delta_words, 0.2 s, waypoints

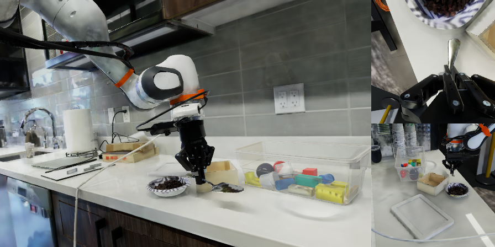R 22 201 651, 8 99 -11, 78 1 63, 9. Camera 266, -1 6 100, 100 9 0

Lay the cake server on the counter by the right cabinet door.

R right 6 down 37 near 8 tipaway 1 ccw 1 close 9
